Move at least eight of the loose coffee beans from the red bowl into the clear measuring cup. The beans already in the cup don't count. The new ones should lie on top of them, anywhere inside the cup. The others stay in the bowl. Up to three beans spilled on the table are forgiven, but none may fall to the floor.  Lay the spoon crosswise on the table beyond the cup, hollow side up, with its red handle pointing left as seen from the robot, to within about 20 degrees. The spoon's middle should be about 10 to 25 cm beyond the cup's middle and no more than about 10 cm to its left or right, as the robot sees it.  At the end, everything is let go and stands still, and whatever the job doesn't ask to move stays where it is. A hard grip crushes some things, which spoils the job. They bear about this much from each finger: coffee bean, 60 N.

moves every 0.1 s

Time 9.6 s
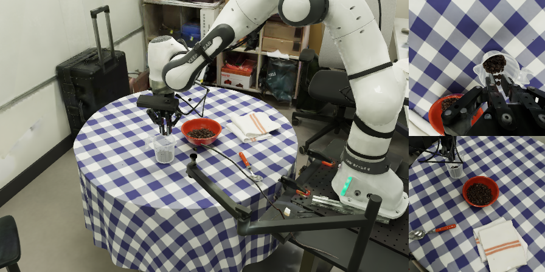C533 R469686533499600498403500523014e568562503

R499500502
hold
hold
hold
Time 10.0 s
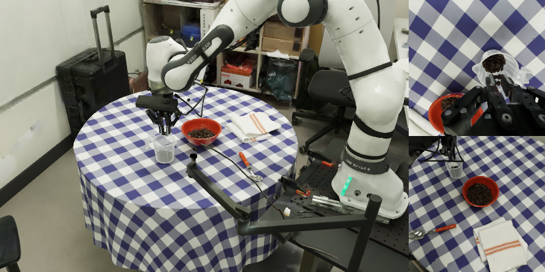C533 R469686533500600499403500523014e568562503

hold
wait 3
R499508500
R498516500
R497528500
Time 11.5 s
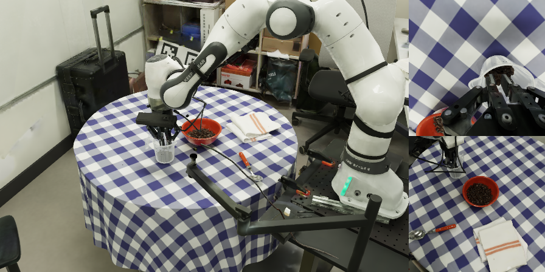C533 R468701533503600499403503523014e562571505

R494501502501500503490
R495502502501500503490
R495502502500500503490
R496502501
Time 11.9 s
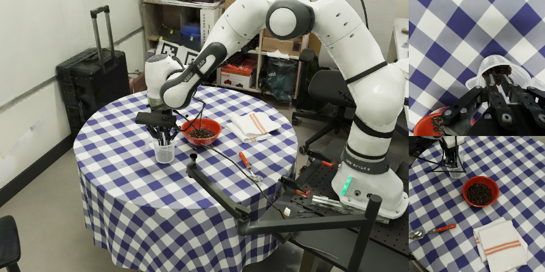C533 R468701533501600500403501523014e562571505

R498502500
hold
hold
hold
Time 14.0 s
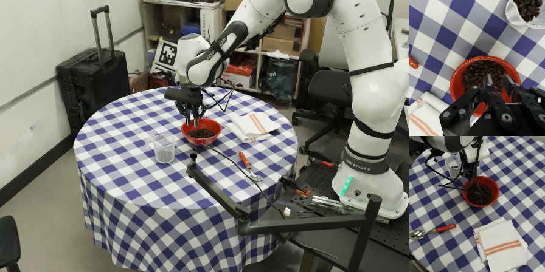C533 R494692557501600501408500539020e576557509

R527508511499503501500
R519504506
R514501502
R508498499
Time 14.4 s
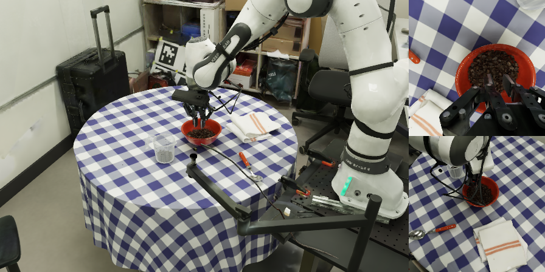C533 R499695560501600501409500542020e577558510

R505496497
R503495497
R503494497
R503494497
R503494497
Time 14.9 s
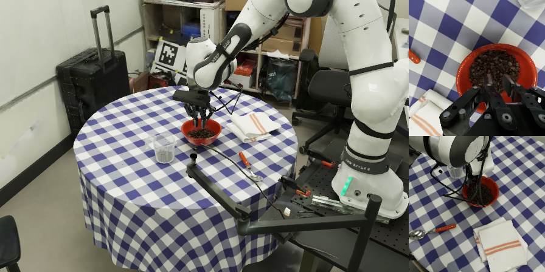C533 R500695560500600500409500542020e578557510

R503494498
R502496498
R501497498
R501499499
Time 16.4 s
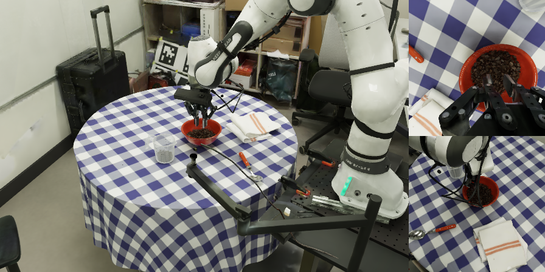C533 R500694559500600500409500541027e578556509

R494527491500500500522
R495535491500500500513
R497536494500501500505
R498535497
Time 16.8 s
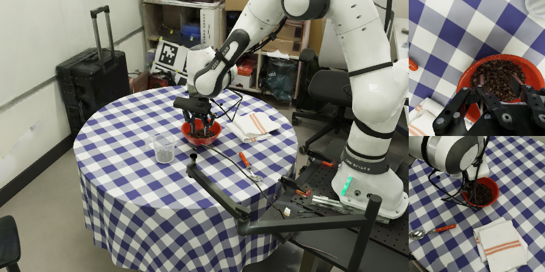C533 R499702556499600500408500539045e575560510

R498529500
R497523502
R496517502
R495512503
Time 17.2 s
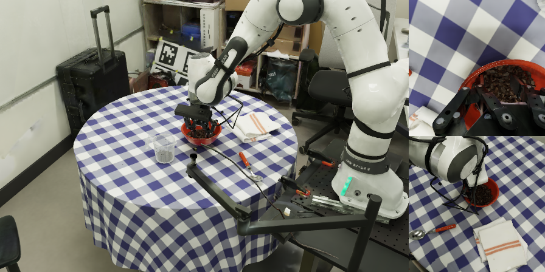C533 R500708556500600499408500539045e573563512

R494508503
R494505502
R495504502
R495504502
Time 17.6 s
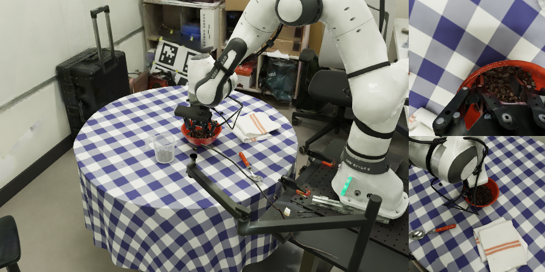C533 R500709556499600499408500539045e572564512

R495504502
R496504502
R497503501
R499502501
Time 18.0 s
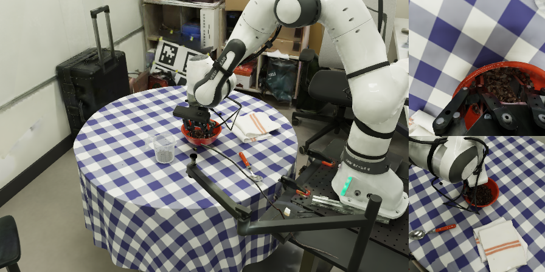C533 R499710556499600500409499541045e571565512

hold
hold
hold
hold
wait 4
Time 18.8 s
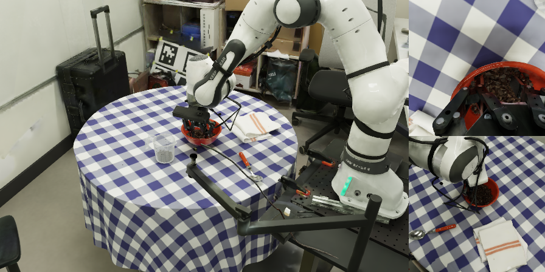C533 R498710557499600500409499541045e571565513

R501500500500500499460
R501499500500500499460
R501499500500500500460
R502501499499500499466
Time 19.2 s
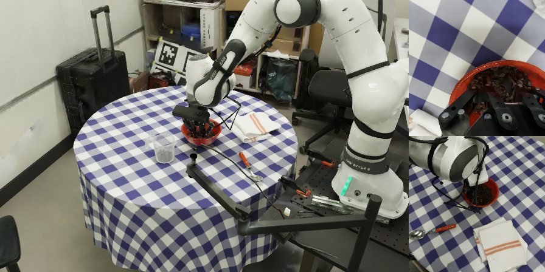C533 R498709557499600500409499541021e571565513

R502501498499500499475
R502501498499500499483
R502492498499500499483
R502483498499500499484
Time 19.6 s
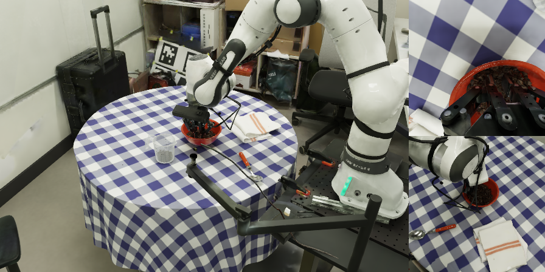C533 R498709557499600500409499541016e571565512

R502464498
R502445498
R491433491
R482427482
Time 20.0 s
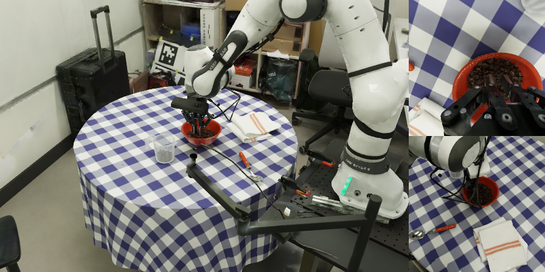C533 R498701558500600500409500541016e574561511

R466441468
R454457457
R449477454
R448490456
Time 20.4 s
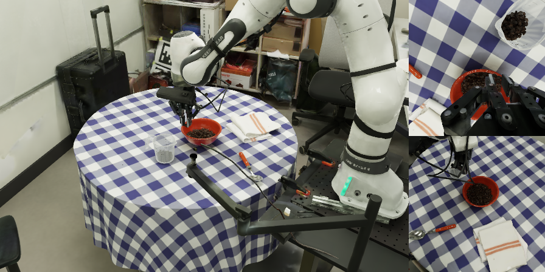C533 R485686547500600501408500540015e574556503

R453497464
R456501471
R462502478
R467501482
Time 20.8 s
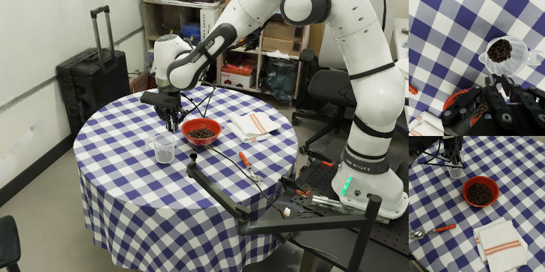C533 R474686538500600501408500540015e569560501

R474500486
R479499489
R486498493
R491497496
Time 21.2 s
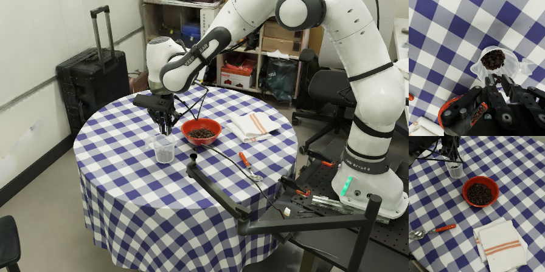C533 R469687535500600501408500540015e566562500

R494497497
R495496497
R496496496
R497498496
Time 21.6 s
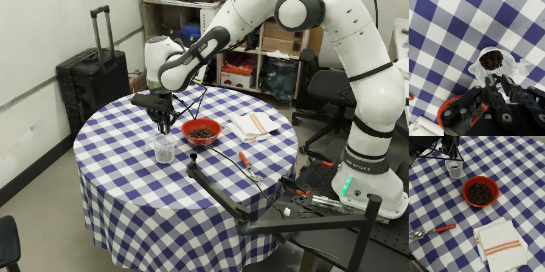C533 R468686535500600501408500540015e566563500

R499499497
hold
hold
hold
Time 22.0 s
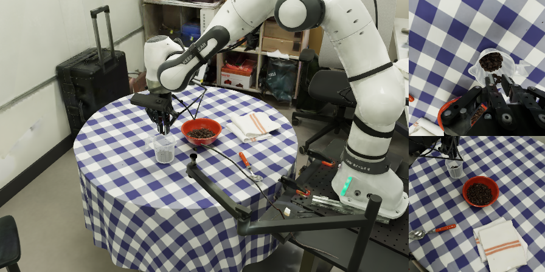C533 R467686534500600500409500541015e566563500

hold
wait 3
R500509499
R500518499
R499529498
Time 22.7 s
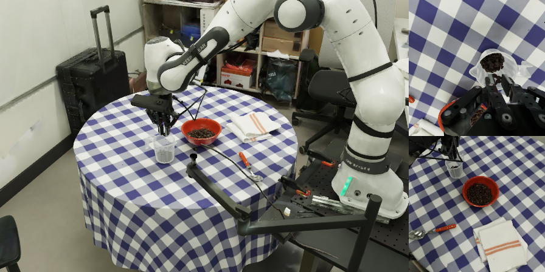C533 R468688534501600499409502541015e565564501

R497537498
R494537499
R492535499502500503490
R491526500502500503490
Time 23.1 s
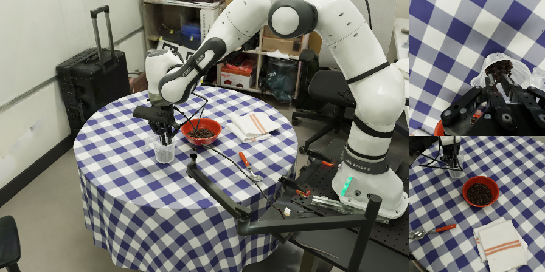C533 R469697533502600498409503541015e562568502

R491518501502500503490
R491509502502500503490
R492503503502500503490
R493501503502500503490
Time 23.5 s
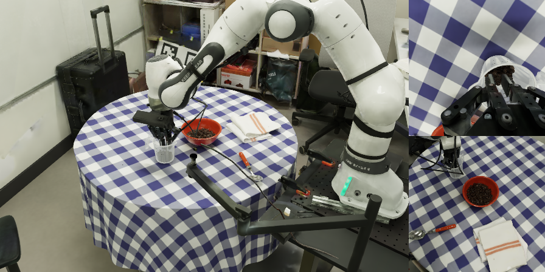C533 R469701532502600498409503541015e561571502

R493500502502500503490
R494501502502500503490
R494501502502500502490
R496501501
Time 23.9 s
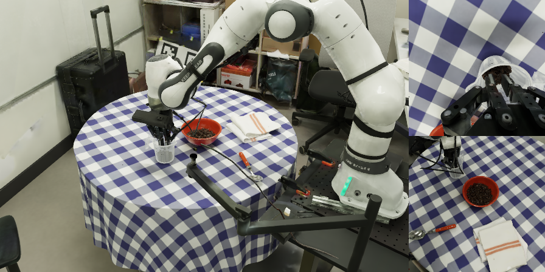C533 R467701533500600498409501541015e561571502

R498501501
R499501501
hold
hold
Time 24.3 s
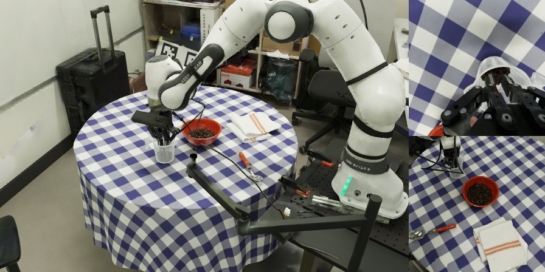C533 R467702533500600499409500540015e560571502

hold
hold
hold
hold
hold
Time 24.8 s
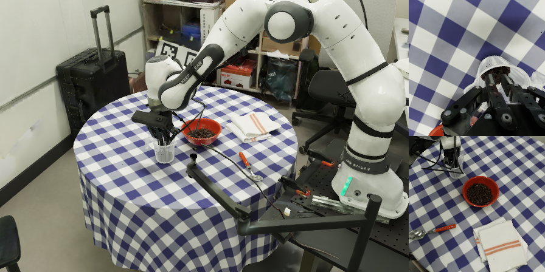C533 R467702533500600499409500541015e560571502

R500499500500500500514
R500499500500500500507
R500490500500500500507
R500480500
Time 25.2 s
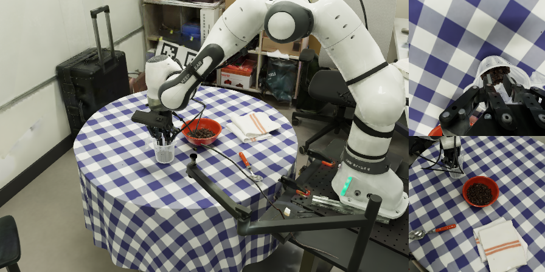C533 R467701533500600499409500541022e561570501

R502461500
R505444499
R530443496500493497500
R555449492499487495500
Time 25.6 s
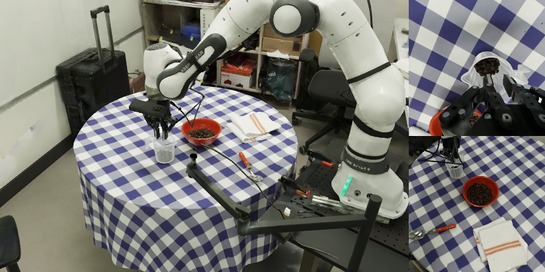C533 R466690534498600501408498540022e564565500

R580470489499480493500
R597487489499477492500
R605498489499476492500
R604502490499475494500
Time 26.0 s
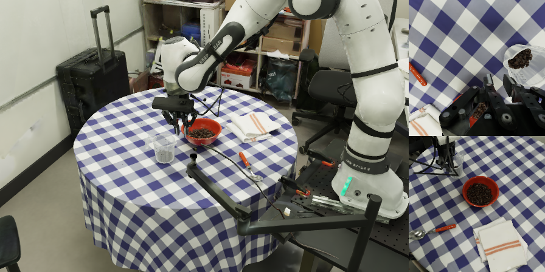C533 R487687533505600500403505522022e575554498

R602502489500474495500
R599500488500474496500
R596498488500474496500
R593497488500474496500
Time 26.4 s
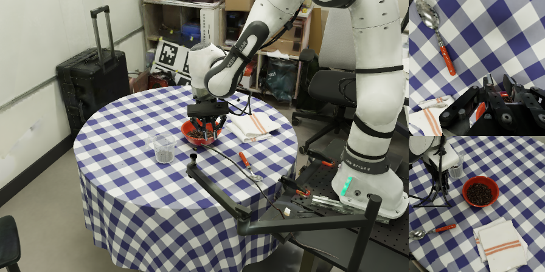C533 R510690531510599500401510502022e584546496

R585498490500476497500
R578499491501479498500
R567504493501481498500
R557508494501481498500
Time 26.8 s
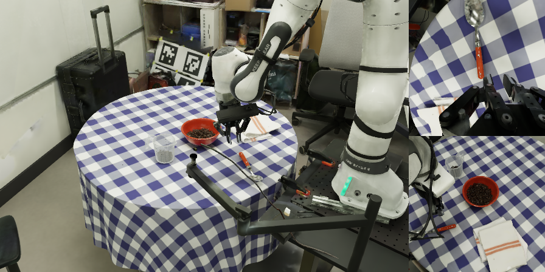C533 R531692529514599502402514483022e594541493

R542513496501486499500
R529516498500490500500
R518513500500493500500
R511511501500495500500
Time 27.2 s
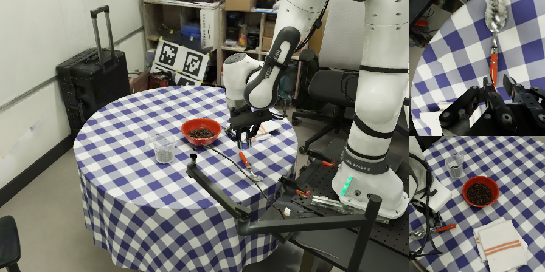C533 R541696527515599503404515475022e595540494

R506508502500495500500
R505505502500496500500
R504503502500496500500
R504501503501496500500
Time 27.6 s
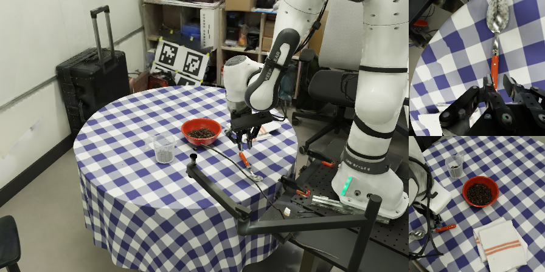C533 R541698527515599503405516474022e594541494

R504501503501496500500
R504500503501497500500
R504501502
R504500501
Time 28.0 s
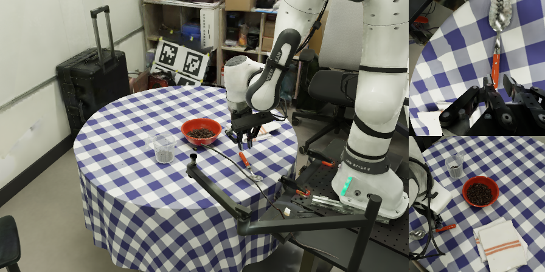C533 R542698528515599504405516472022e594541494

R503500500
hold
hold
hold
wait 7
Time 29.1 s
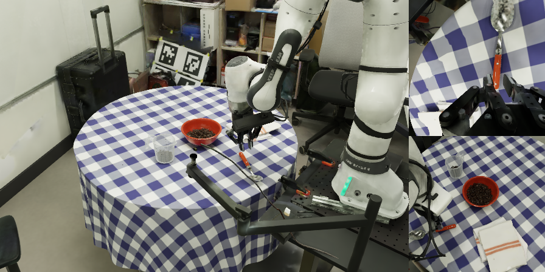C533 R542698528515599504405516472022e594541495

R499508500500500500517
R499518500500500500517
R499527500500500500515
R500535500499501500507
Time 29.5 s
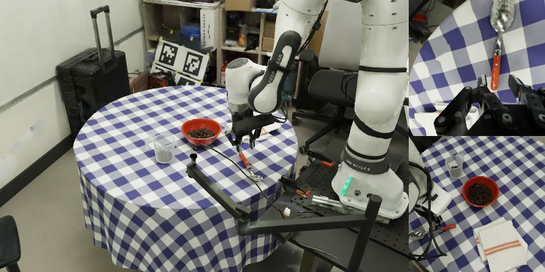C533 R542700527514599505406515470040e594541495

R500537501
R499535502
R497529504
R496523505
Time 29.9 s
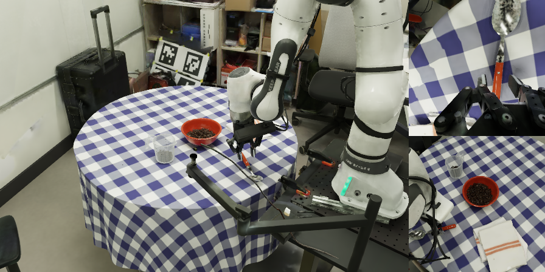C533 R543708527514599503406514470039e588546499

R495516505
R495512505
R495509504
R495507504
